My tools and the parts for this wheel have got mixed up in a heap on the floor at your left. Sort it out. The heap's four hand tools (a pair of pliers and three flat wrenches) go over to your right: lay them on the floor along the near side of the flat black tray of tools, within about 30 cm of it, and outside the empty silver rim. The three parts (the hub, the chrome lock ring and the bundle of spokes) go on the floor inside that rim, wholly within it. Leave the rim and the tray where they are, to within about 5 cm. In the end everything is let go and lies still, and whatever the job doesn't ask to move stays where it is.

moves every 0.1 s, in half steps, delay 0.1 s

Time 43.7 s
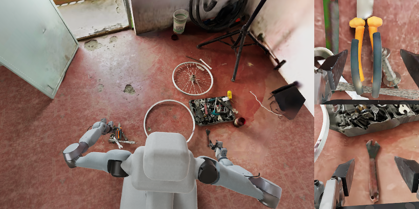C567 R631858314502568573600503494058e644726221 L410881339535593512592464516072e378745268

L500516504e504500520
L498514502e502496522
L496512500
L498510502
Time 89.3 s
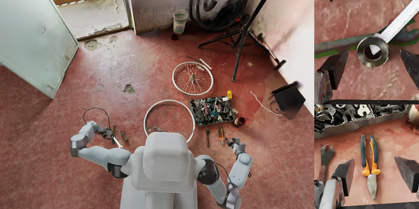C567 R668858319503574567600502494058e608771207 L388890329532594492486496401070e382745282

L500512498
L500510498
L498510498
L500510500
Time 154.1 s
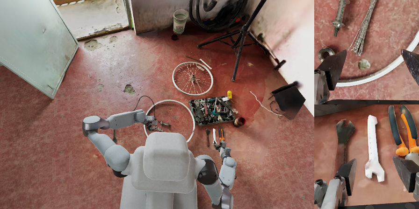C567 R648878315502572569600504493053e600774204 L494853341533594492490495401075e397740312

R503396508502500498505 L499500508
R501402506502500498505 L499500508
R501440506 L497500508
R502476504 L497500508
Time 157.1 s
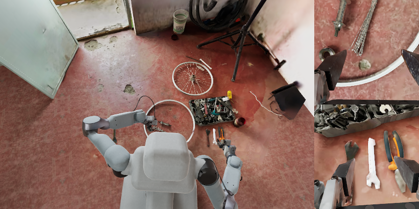C567 R648858316502572570600503493057e600767196 L495853342534594492492495400075e396740311

L485512496490464483500e468518449
L474514501488454481500e461518436
L450520507486444483500e455514422
L431522515488434485500e455506414
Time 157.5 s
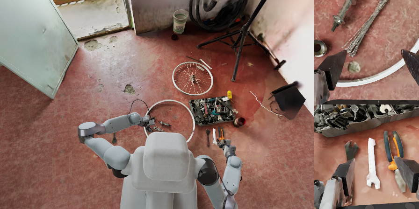C567 R648858316502572570600503493057e600767196 L492855340549587497523484404075e389743298

L398528521489428489500e452494407
L365532520487424495500e454482406
L331534520488420503500e456468410
L304534511489422509500e461456416
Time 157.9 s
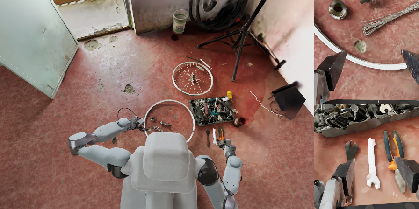C567 R649858316502572570600503493057e600767196 L469860343550585517568474432075e380740281

L287530499490424515500e466446425
L279522487490428521500e471440437
L284512477491436525500e479438450
L302502469491444525500e484438463
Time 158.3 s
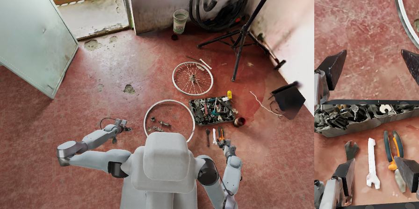C567 R649858316502572570600503493057e600767196 L427864341526592530595481477075e374729268

L325494466492452523500e487444475
L356490467494462521500e492452485
L393490473496474517500e495464490
L436492485497484512500e498480496
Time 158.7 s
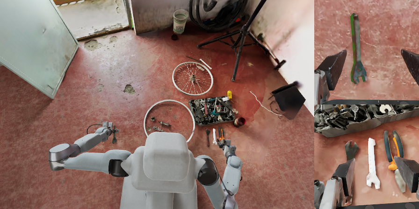C567 R649858316502572570600503493057e600767196 L399863335505595530600493506075e372719263

L469496495499494506500e500494498
L490498501
L490500503
L490500503
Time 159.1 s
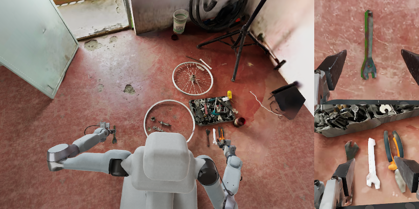C567 R649858316502572570600503493057e600767196 L397862334503596530600495508075e371718263

L490500503
L492500501
L492500501
L492500503
L492500503
L492500503
L492500503
L492500503
L494500503
L496500500
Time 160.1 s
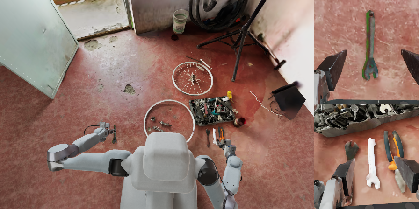C567 R649858316502572570600503493057e600767196 L396862334502596530600496508075e371718263

hold
hold
L498510498500500500487
L498522496498500500487
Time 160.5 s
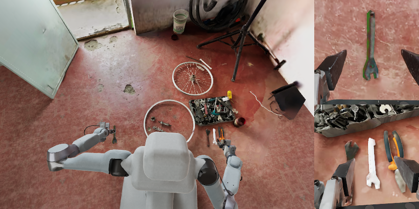C567 R649858316502572570600503493057e600767196 L396863334502596530600496508073e371718263

L501530492496500500491
L499532490
L497530492498500500500
L497530492
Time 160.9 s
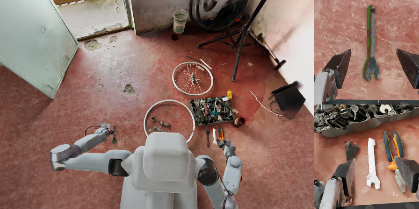C567 R649858316502572570600503493057e600767196 L396868333502596528600496508063e372723263

L499530492496502498486
L501530490496502498486
L497528494498500500490
L499530494
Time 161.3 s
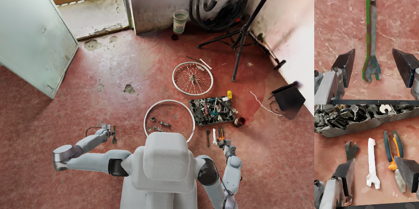C567 R649858316502572570600503493057e600767196 L396875331502597526600496507050e373728263

L499530494496500500500
L497530494
L498518498
L498520496498500500494
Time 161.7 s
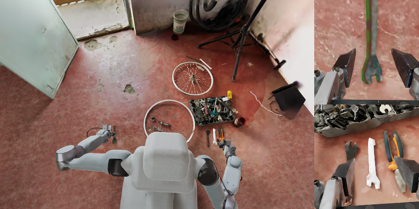C567 R649858316502572570600503493057e600767196 L396880330502597524600496507050e374733263

L500524498498502500494
L500526496500500498495
L498524496
L496522496498500500500
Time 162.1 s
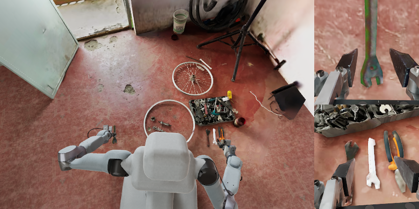C567 R649858316502572570600503493057e600767196 L396884330503597524600495506044e375736263

L499520494
L500510500
L498510500
L500514502
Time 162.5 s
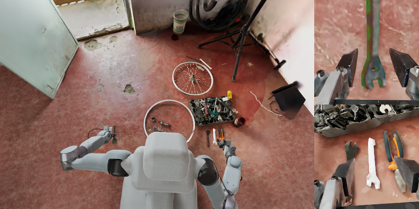C567 R649858316502572570600503493057e600767196 L396887329503597523600495506044e376739264

L500514500
L500512500
L498510502
L500510502
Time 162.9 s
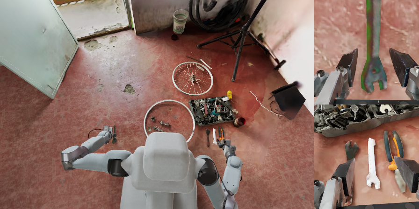C567 R649858316502572570600503493057e600767196 L396890329503597523600495506044e377741264

L500510502
L500510500
L500508502
L498508502
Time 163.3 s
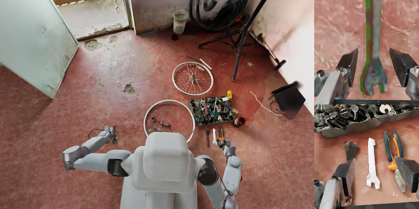C567 R649858316502572570600503493057e600767196 L396892329503597523600495506044e377743264

L500508502
L500508500
L500508502
L500510502
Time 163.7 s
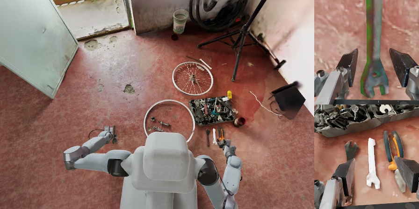C567 R649858316502572570600503493057e600767196 L396893329503597523600496506044e378744264

L500510502
L500506500
hold
hold
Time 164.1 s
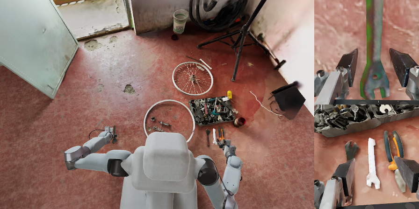C567 R649858316502572570600503493057e600767196 L396894329503597523600495506044e378745264

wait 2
L500502500500500500460
L500502500500500500460
L506502499500500500468
L506502499500500500476
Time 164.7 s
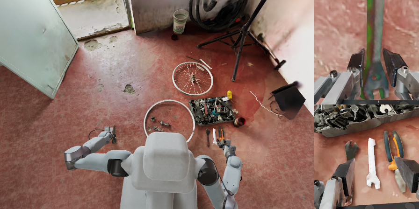C567 R649858316502572570600503493057e600767196 L395894330502597523600496506026e378746264

L506502499500500500476
L506502499500500498476
L506502499
L506502497
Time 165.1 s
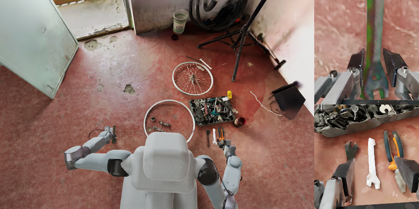C567 R649858316502572570600503493057e600767196 L395894330502597523600496506026e378745264

L506502497
L506502497
L506502497
L506502497
L506502497
L506502497
L506476497
L506452499
L510426503500506500490
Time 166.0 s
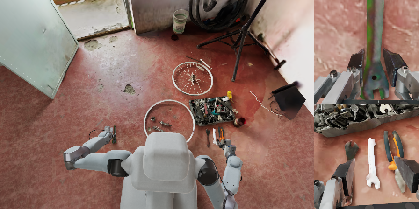C567 R649858316502572570600503493057e600767196 L396892329503597523600496507026e377743264

L525414503500512500490
L545410505500518498490
L557412506500522498490
L559416510502524498490
